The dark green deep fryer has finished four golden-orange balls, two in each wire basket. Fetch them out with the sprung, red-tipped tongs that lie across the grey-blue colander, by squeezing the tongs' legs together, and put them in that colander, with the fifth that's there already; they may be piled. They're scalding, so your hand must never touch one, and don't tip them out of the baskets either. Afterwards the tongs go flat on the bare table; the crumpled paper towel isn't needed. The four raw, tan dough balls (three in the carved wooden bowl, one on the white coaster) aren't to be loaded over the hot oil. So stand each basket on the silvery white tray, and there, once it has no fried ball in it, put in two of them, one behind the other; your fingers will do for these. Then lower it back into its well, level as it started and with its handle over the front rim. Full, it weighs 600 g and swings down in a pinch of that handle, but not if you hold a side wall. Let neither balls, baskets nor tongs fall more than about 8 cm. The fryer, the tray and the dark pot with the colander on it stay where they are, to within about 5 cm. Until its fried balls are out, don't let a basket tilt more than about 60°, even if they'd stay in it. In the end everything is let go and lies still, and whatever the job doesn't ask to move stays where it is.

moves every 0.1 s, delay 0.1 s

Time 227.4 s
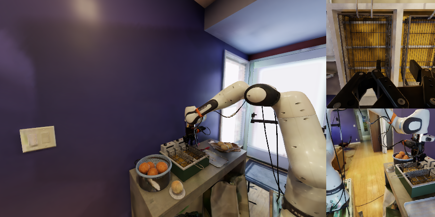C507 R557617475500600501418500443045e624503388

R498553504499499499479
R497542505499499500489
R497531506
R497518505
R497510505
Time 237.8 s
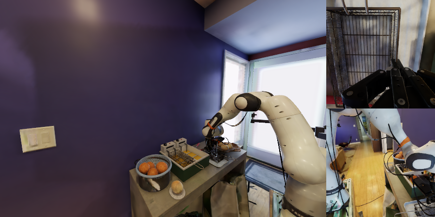C507 R613647497506600504417507445003e631511404

hold
hold
hold
hold
hold
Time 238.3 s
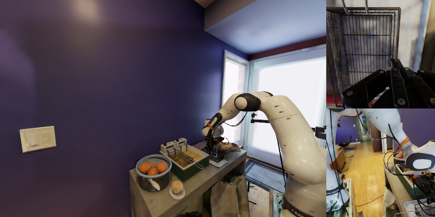C507 R613647498506600504417507445003e631511404

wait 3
R501500498500500500540
R501500498500500500540
R500500498500500500540
R500500498500500500540
R500500498500500500540
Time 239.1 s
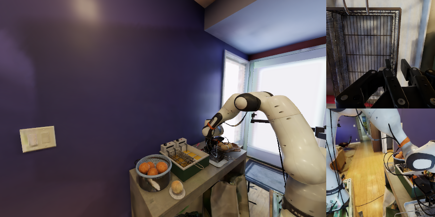C507 R613647498506600504417507445034e631511404

R500500498500500500540
R500500498500500500540
R500500498500500500535
R500500498500500500526
R501500499500500500517
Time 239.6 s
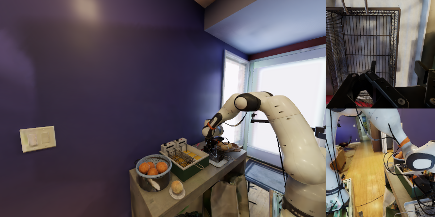C507 R613647497506600504417507445075e631511404

R501499499500500500508
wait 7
R499492500
R499486500
R500468499
R500452499
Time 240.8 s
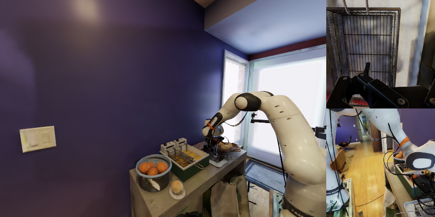C507 R613646498506600504417508445087e631510403

R507443504
R514439510500501501500
R530453525500501502500
R543469538501501503500
R556487552501501504500
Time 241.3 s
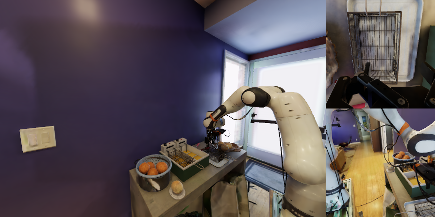C507 R617626501506600506416508447087e636504396

R563500562501501505500
R565507569501501506500
R563511573501500507500
R561512576501500507500
R560512577501500507500
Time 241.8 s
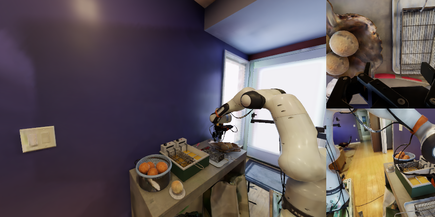C507 R644622520503600509413507451087e643509405

R554511575501499507500
R549512572501499508500
R538512563502498508500
R531512556502498507500
R519511544502498506500
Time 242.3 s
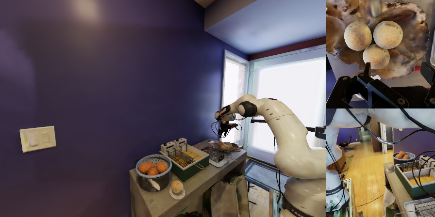C507 R668622540499599511411504454087e651523419

R510510535501498506500
R500509525501497506500
R496508518501497506500
R494507513501497505500
R494507510501497505500
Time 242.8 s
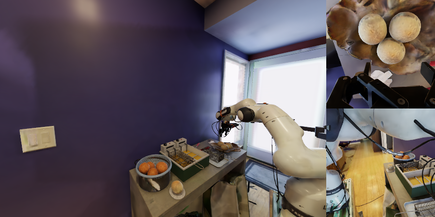C507 R673623548498599512411504454087e655533424

R494507509500497505500
R495507508500497505500
R497506508501497504500
R499504507501498503500
R499501504
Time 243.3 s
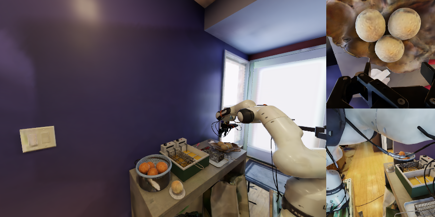C507 R672625549494599511412501452087e656535426

R499498502
R498497500
R498498499
R499499498
R500500498
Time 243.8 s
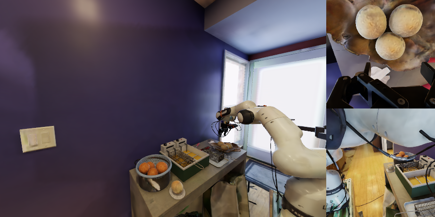C507 R671625551493599512412500452087e656537426

R501500498
R501500498
R501500498
R501500498
R501500498
R501505497500499499500
R501510497500498499500
R500526497500494498500
R500540498501492498500
R499553502502493498500
R498560506502495498500
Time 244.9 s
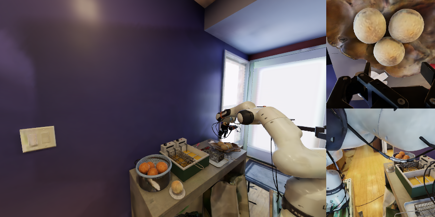C507 R671631549493599510415499447087e656539427

R498556509502497499500
R498548511503499499500
R499533513503499499500
R500522515504499499500
R500511514504499500500
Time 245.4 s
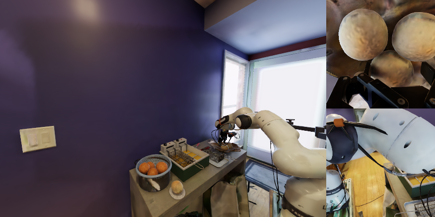C507 R670650548493599509416499445087e656547430

R500506512504499500500
R500503511503500500500
R501501511503500500500
R501501510503500500500
R501502509
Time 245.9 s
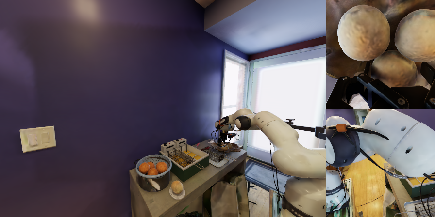C507 R670652549493599509417500445087e656549431

R501503508
R501503506
R500502504
hold
hold
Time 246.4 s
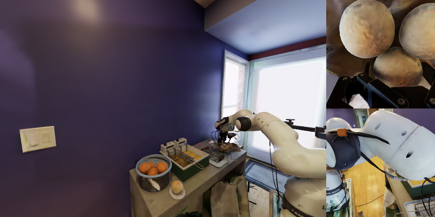C507 R670652552493599512416501445087e657551431

hold
R501499499
R501499498
R501500498
R501500498
R501500498
R501500498
R501499498
R500499498500500500460
R500499498500500500460
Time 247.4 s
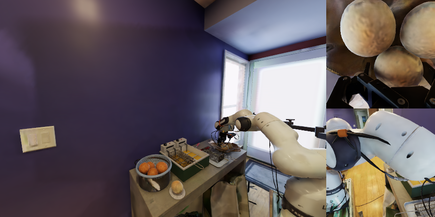C507 R670652552493599512417501445086e657551431

R500499498500500500460
R500500498500500500460
R500501498500500500460
R500501498500500500460
R500501498500500500460
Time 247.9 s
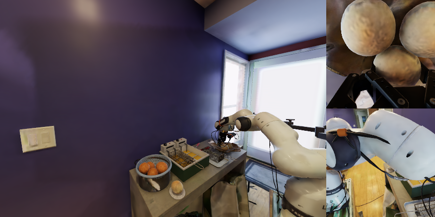C507 R670652552493599512417501445070e657551431

R500501498
R500501498
R500501498
R500501498
R500501498
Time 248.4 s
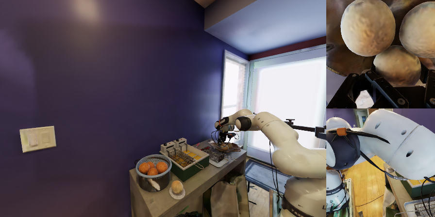C507 R670652552493599513417501445070e657550431

R500501498
R501494498
R501488497
R502467495
R503447493
R498429489
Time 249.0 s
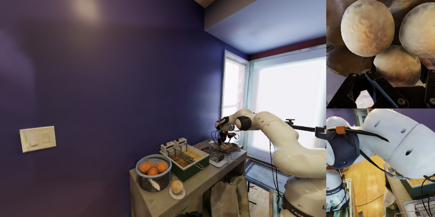C507 R671649552494599513417502445069e656546430

R492419483498500500490
R475429472496500499490
R459444463495500498490
R438467452494501497490
R426484444493502497490
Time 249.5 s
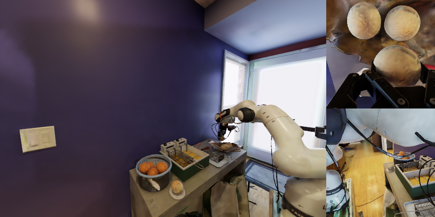C507 R662628545494599511418501443069e652531423

R421493440493503496490
R422496441495503496490
R430494446496504496490
R438491451497504496490
R451489461499504497490
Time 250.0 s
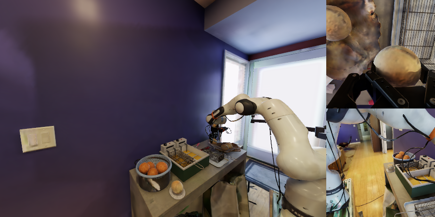C507 R632631525497600501419499442069e641519415

R461487470500504497490
R475487481501504498490
R485487490501504498490
R494486499502505499490
R499486505502505499490
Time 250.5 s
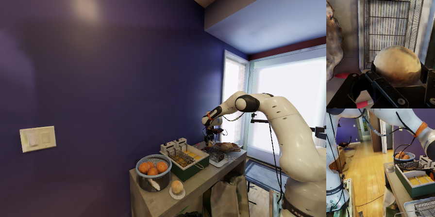C507 R618631513500600498419499441069e636513408

R501486509503504499490
R501486510503504499490
R501487510503504499490
R501487510503504500490
R500488509502503500490
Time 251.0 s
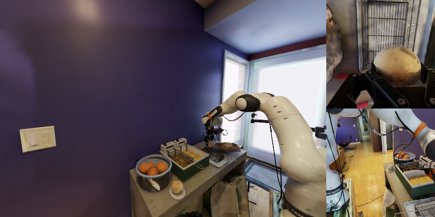C507 R618631512500600498418499443069e636513407

R499491507
R499495505
R498499503
R499501502
R499502501
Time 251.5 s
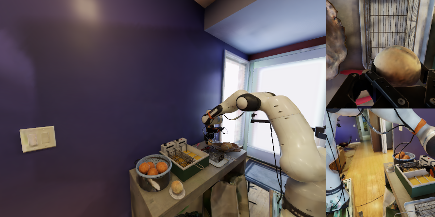C507 R618627514500600501417501445069e636512407

R500503501
R500503501
R500503501
R500503501
R500502501
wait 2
